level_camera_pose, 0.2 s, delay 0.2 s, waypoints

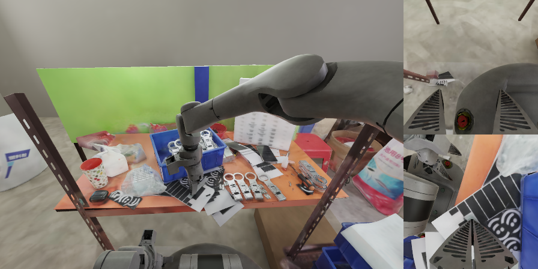R -43 571 485, 0 100 1, -35 -1 93, 0. L -199 815 336, 0 91 41, 100 0 0, 119. Base. Camera 587, 0 50 86, 100 1 0
R489643371500600501465499593000 L450704334500591541600500500119 B500500500

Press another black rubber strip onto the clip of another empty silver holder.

R490638371500600500465500594000
